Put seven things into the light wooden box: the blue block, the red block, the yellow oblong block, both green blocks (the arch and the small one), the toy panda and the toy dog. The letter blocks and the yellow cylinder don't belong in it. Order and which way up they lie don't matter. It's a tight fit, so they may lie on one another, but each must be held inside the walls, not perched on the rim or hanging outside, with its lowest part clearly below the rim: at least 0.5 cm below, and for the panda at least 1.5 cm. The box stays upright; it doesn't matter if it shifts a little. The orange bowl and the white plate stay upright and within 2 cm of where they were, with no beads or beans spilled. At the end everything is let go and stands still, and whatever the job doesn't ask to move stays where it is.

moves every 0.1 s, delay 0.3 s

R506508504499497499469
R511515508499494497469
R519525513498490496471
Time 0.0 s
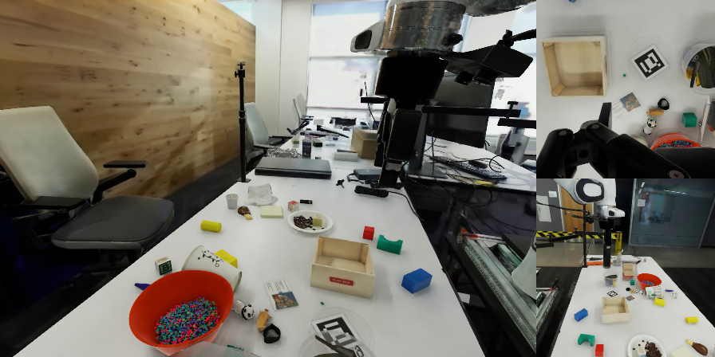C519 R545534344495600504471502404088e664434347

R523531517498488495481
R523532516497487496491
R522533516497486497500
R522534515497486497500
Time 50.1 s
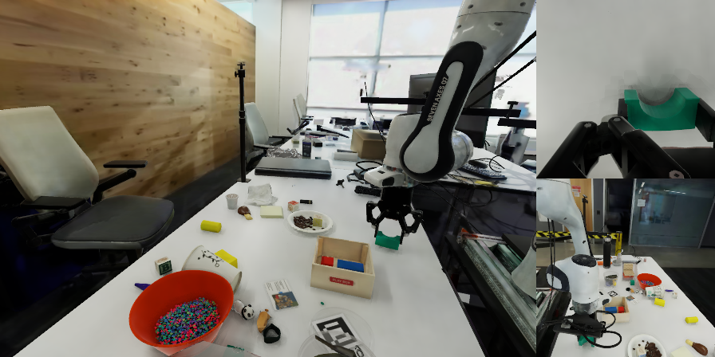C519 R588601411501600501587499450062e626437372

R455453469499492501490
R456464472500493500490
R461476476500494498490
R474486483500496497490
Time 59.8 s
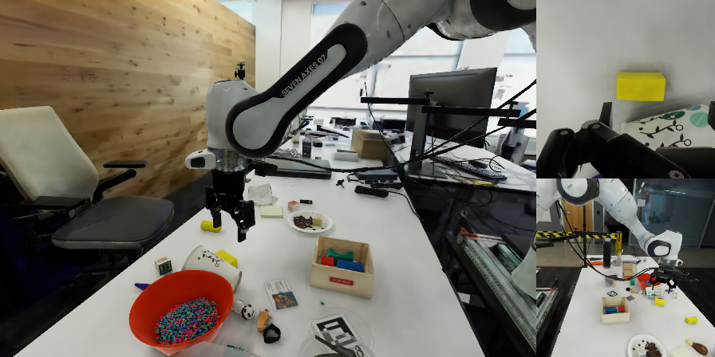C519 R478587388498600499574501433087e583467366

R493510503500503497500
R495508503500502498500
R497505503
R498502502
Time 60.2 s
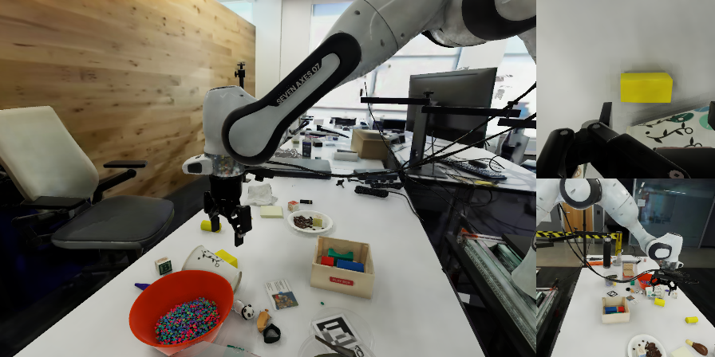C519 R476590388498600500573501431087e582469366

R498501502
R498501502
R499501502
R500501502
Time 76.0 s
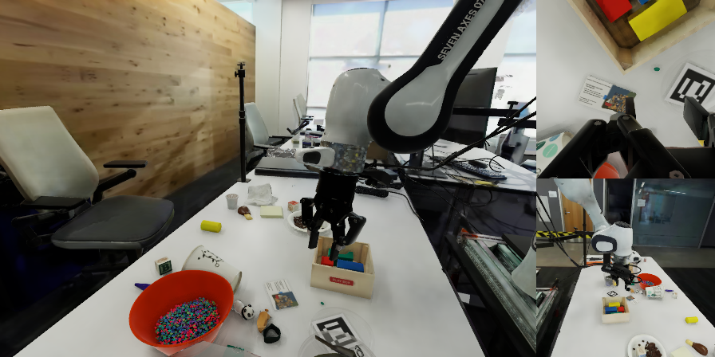C519 R528580362485598486560498420050e620438359

R460509480497528506500
R460509480497528507500
R459511481498528507500
R459513483498529507500
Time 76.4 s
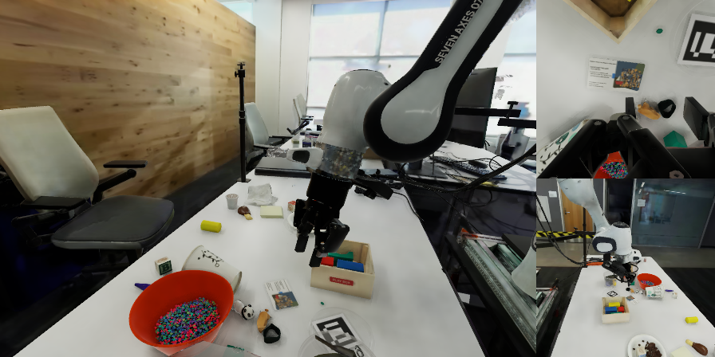C519 R519580357475596488535498407050e616439356

R459517486499529507500
R460521488500528508500
R468519492501520506500
R471523496501518505500
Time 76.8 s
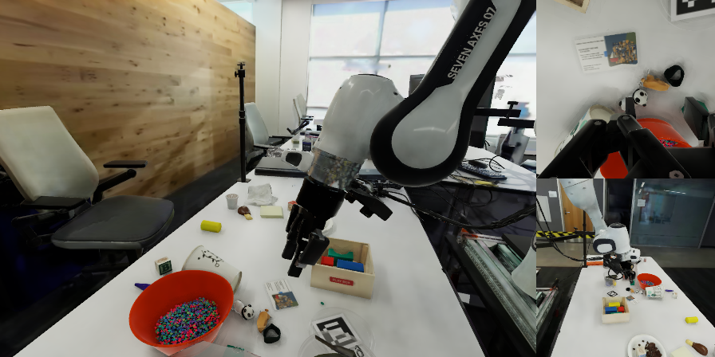C519 R510580351465594494508497400050e611442351

R473523499501517505500
R474523501501517505500
R478520501501513504500
R481520500502511503500
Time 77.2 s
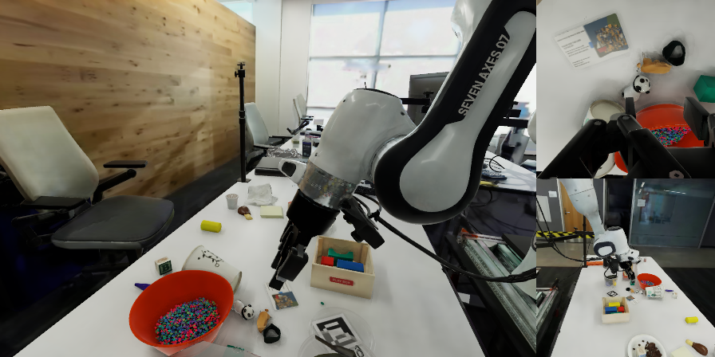C519 R504584348460592502488497401050e605446344

R483519501502510503500
R484518502502510503500
R485519502502510503500
R486519502502510503500
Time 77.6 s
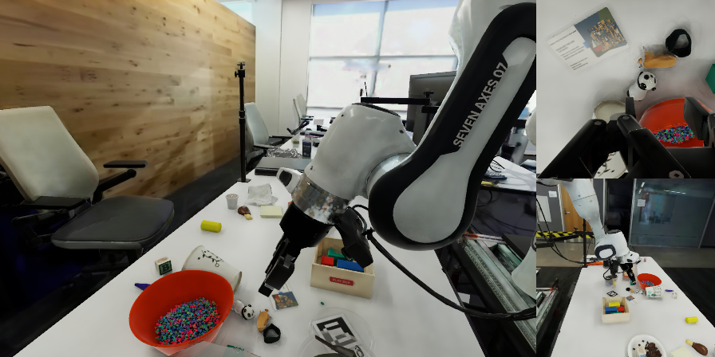C519 R501587348458590507477497403050e602450338

R486519502502510503500
R487517501501508503500
R488514501501505503500
R490512501501503502500
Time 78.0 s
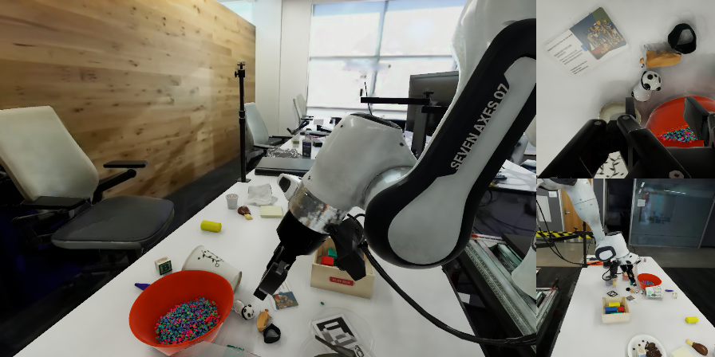C519 R499590349457589511469497405050e600453333

R491511501
R492510500
R492510500
R493509500
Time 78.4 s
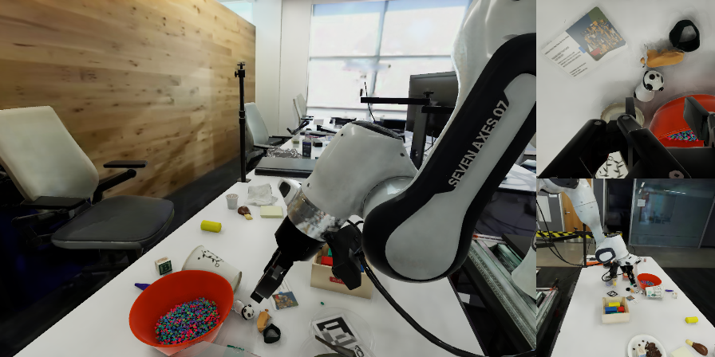C519 R498591349456589513466497406050e599456331

R495508499
R497505499
R499502499
hold
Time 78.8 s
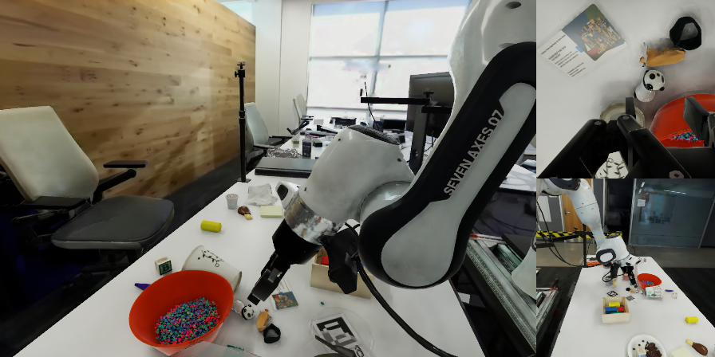C519 R496593349455588514465497406050e597457330

R500498501
R501497500
R501497500
R502498499
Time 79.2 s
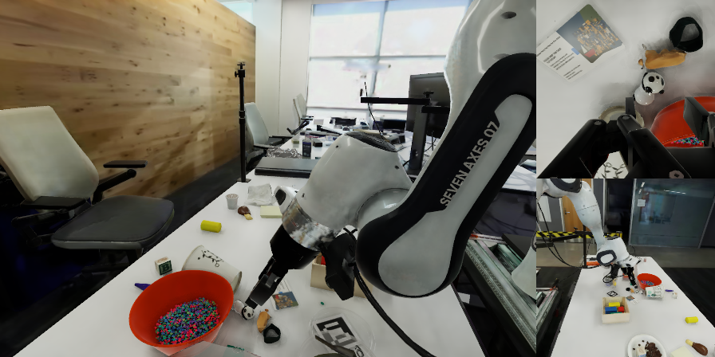C519 R496594349455588515465497407050e596458329

R502498499
R502498499
R502498499
R502498499
R502498500
R502499500
R503499500
R503500500
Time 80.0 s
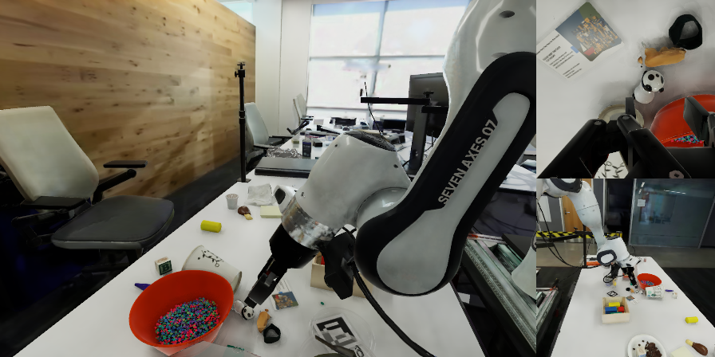C519 R495594349455588514464497407050e596458329

R503500500
R503500500
hold
hold
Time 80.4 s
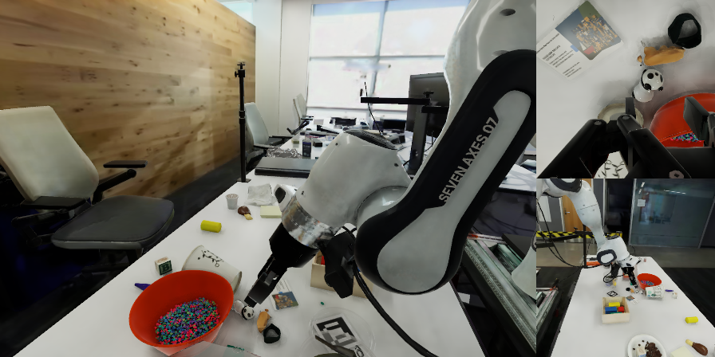C519 R496593349455588514465497407050e596458330

hold
hold
hold
R497507501
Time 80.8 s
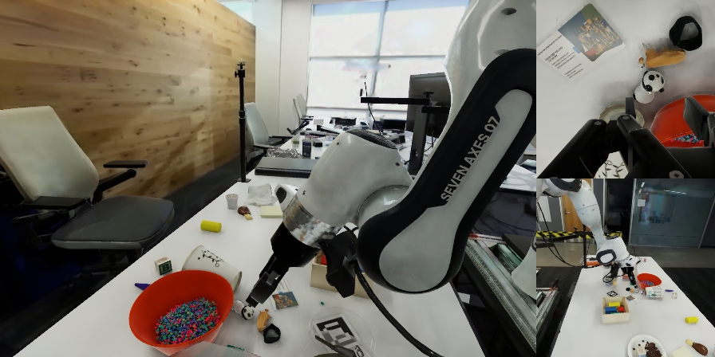C519 R496593349455588514465497406050e596458330

R494513503
R491519504
R487523506500501500500
R483524507
R480525506
R480524505502501502500
R481522505502501503500
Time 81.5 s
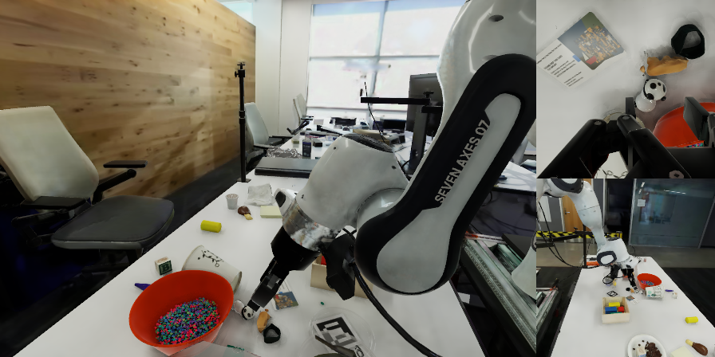C519 R496597349457589513465496406050e594459332

R482520504502501503500
R483518504502501503500
R485516504501501503500
R486514504501501503500
